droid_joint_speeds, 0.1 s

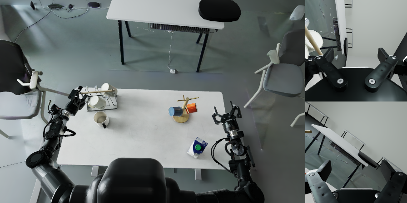R joints 16 -49 60 63 34 29 1, 524 -446 339, 98 21 4, 15 -81 57, 89. L joints -42 40 -31 -46 15 -27 -29, 578 384 305, 95 -31 -2, 3 3 100, 89. Camera 19 -46 1272, 47 1 -88, 6 -100 2

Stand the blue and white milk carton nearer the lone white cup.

[-0.35, -0.27, 0.03, 0.30, 0.18, 0.08, -0.10, 0.37, -0.07, 0.10, 0.14, -0.01, 0.25, -0.03, 0.13, 0.45]
